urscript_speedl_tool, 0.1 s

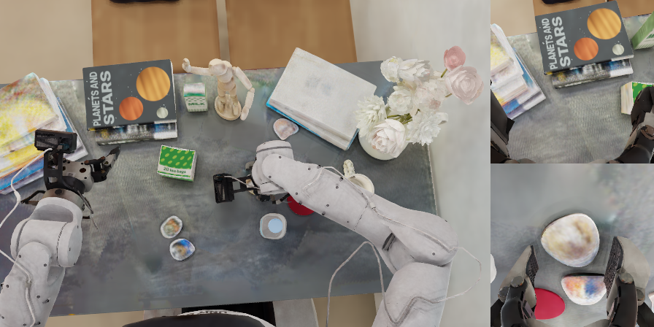R 40 1169 127, -14 99 -2, -14 0 99, 71. L -328 949 182, 5 56 83, 100 3 -8, 120. Camera 1183, 1 99 15, 100 -1 0

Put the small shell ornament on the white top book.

speedl(in_tool([0.000, 0.003, 0.009, 0.00, 0.00, 0.00]), a=5) # right
rq_move(106) # right
speedl(in_tool([0.000, 0.000, 0.000, 0.00, 0.00, 0.00]), a=5) # left
rq_move(0) # left
